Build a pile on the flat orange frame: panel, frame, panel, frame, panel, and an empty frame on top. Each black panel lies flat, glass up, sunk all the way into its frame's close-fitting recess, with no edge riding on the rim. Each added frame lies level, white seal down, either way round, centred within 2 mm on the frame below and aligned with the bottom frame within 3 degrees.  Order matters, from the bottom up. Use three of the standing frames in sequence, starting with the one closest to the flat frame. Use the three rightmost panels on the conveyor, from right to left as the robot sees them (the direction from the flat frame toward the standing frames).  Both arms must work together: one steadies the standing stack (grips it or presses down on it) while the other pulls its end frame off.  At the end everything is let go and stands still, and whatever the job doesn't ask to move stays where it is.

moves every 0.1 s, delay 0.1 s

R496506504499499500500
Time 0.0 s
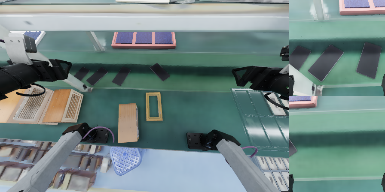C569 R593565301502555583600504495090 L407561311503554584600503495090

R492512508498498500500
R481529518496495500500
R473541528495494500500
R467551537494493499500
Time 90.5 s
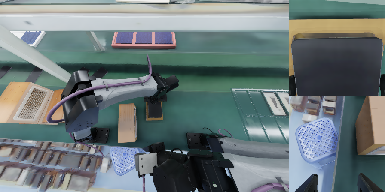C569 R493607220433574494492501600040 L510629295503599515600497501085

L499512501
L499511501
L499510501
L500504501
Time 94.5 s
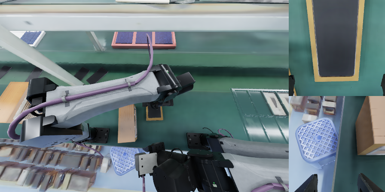C569 R493607220433574494492501600040 L510605282501599513600498501089

L501502501
L501502501
L501502501
L501502501
L501502501
L500502501
L500502500
L500503500
L500502500
L500502500
L500502500
L500502500
L500502500
L500502500
L493501497499500501460
L486500494498500501460
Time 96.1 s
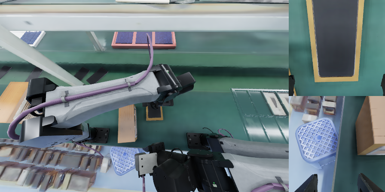C569 R493607220433574494492501600040 L510605282502599514600498501080

R500501504 L465498485496499501466
R500503507 L448491477495498500486
R500507517 L436480471494497497493
R500511525 L435475468493497494500
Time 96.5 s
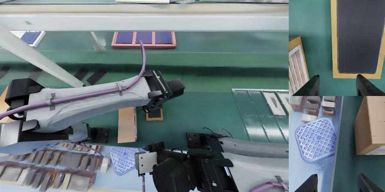C569 R493608222433574495493501600040 L498607277495599510600505501037

R500515530 L433480467492496495500
R499516530500496500500 L432487467490495497500
R495517521500495501500 L446496473491496499500
R491517513500494501500 L460503478492497500500
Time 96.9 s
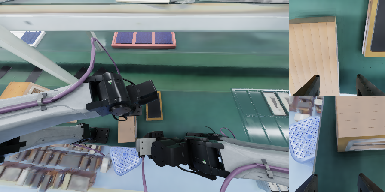C569 R493612233434575498497501600040 L477600269500600506600500504037

R491514502500494502500 L479508485493498500500
R491510497500495502500 L488510490495499501500
R494505496500496503500 L494506494496499500500
R496503497500497502500 L497503495497499499500
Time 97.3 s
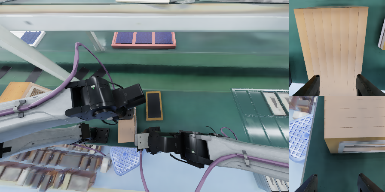C569 R491616236434575496494500600040 L470601265498600502600502505037

R498502497 L498502496497499498500
R500503497 L498502496497499498500
R500504497 L498502496497499498500
R500504497 L498501497
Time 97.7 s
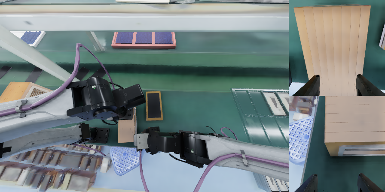C569 R490615236433574496493500600040 L470602265498600501600502505037

R501504498 L499499498
R501503499
hold
hold
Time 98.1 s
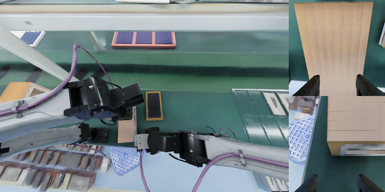C569 R490616235433574494492500600040 L469602264500600499600500506037

hold
hold
R496505500 L501503501500500501463
R492511500 L503506501500500501463
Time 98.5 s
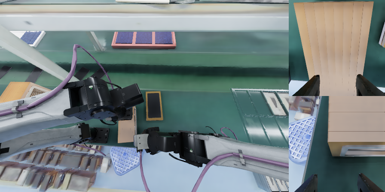C569 R490616235433574494492500600040 L469602264500600499600500506026

R488516500 L506510501500500501486
R485516500 L508513501
R484512500 L508516501
R484509500500502503500 L508517501
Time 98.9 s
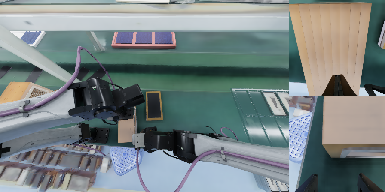C569 R488623235436576494492501600040 L471604264500600499600500506000

R484504500500501504500 L507516501
R485502500500501503500 L507515500
R486499500500502503500 L505513500
R487496500500502503500 L504512499
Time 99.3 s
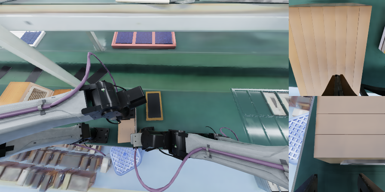C569 R485627235436576494491501600040 L472608265500600499600500506000

R487493500500502503500 L503510499
R487491501500502503500 L503509499
R488491501500502503500 L502508499
R489492501500502503500 L502507498
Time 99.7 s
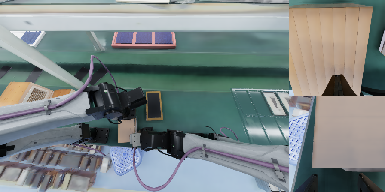C569 R484628235435576493491501600040 L472610265501600500600499506000

R491493501500502503500 L501506498
R491493501 L501505498
R492492501 L501505498
R492493501 L501505498
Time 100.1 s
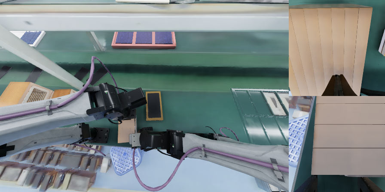C569 R483628235434575493491501600040 L472610265501600500600499506000

R493494501 L501504499
R495496501 L500502500
R498499501
hold
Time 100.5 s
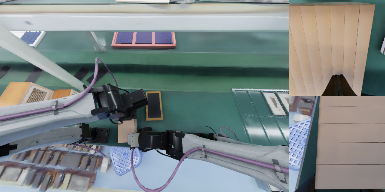C569 R481626234433574493492502600040 L473611265499600499600501506000

hold
hold
hold
R500499500501500500460
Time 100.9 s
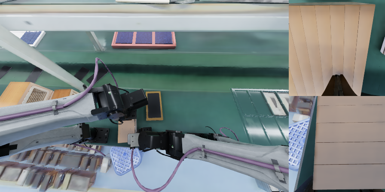C569 R481626235433574494493501600040 L473611265499600499600501507000

R500499500501500500460
R500500500500499499479 L500501500
R500499499500499500479
R500499499500499500479 L500502500
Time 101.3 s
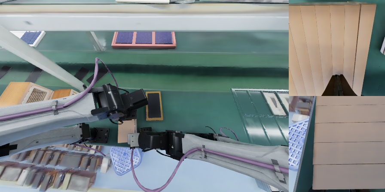C569 R481626235433574494493501600022 L473611265499600499600501507000

L499502500
L499503500
L499503500
L499503501
